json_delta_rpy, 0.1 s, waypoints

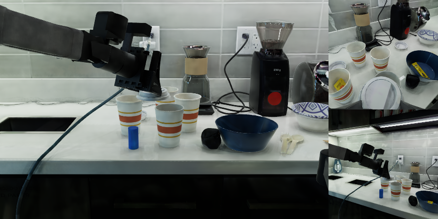R 539 24 175, 93 1 -36, 1 -100 0, 67. Camera -123 -501 374, 78 56 -28, 58 -81 0

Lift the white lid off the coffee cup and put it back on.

{"arm": {"position": {"x": 7.3, "y": -8.8, "z": -15.8}, "rotation": {"roll": -0.9, "pitch": 0.2, "yaw": 1.0}, "grip": 0.87}}
